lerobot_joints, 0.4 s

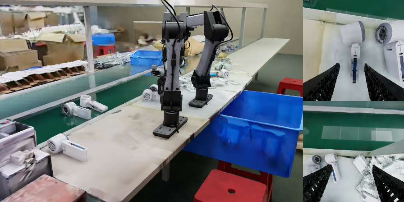R joints -38 67 59 -54 -20 -32, 256 -307 186, 56 0 -83, -1 -100 -1, 92. L joints -69 100 65 -50 -24 -74, 180 -89 59, 40 7 -91, 10 -99 -3, 60. Camera -411 1085 460, 46 -83 -33, -87 -49 0
{"right_j1.pos": -37.6, "right_j2.pos": 67.1, "right_j3.pos": 59.5, "right_j4.pos": -54.2, "right_j5.pos": -20.4, "right_j6.pos": -32.4, "right_grip.pos": 98, "left_j1.pos": -68.7, "left_j2.pos": 99.9, "left_j3.pos": 64.7, "left_j4.pos": -49.7, "left_j5.pos": -24.0, "left_j6.pos": -73.5, "left_grip.pos": 64}

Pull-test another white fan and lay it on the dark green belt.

{"right_j1.pos": -37.6, "right_j2.pos": 67.1, "right_j3.pos": 59.5, "right_j4.pos": -54.2, "right_j5.pos": -20.4, "right_j6.pos": -32.4, "right_grip.pos": 100, "left_j1.pos": -68.9, "left_j2.pos": 101.7, "left_j3.pos": 60.7, "left_j4.pos": -41.9, "left_j5.pos": -24.0, "left_j6.pos": -72.6, "left_grip.pos": 63}
